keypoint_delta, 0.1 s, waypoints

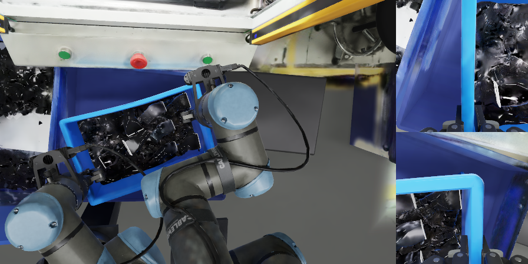R 140 729 -68, 3 99 -11, 97 0 24, 14. L -168 728 -224, 2 100 -5, 96 0 28, 14. Camera 1120, 17 97 -16, 98 -17 0

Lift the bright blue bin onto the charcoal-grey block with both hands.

R498413498514501506486501499 L497414502484500498511500506
